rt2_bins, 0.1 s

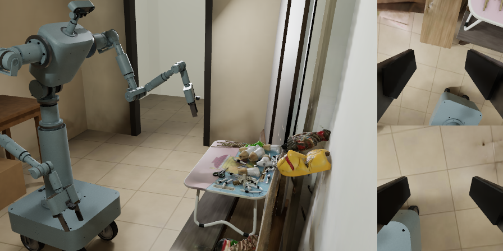R 444 -396 -203, 35 1 -94, -1 -100 -2, 88. L 700 458 145, 24 10 -97, 38 -92 -1, 70. Base. Camera 1593 -1529 855, -40 85 -34, 90 43 0

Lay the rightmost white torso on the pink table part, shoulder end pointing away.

0 128 128 128 128 128 128 1 128 128 128 128 128 128 56 132 129 126
